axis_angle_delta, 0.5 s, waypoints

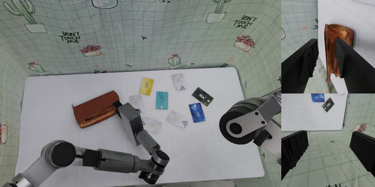R 407 -412 370, 28 1 -96, 96 2 28, 72. L 453 93 71, 73 48 -48, -47 -15 -87, 29. Camera 190 14 832, 39 -2 -92, -5 -100 0

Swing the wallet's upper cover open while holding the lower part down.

left position: -7.7 0.2 -2.5; rotation: -0.44 0.90 0.01 19.2; gripper: 2.8
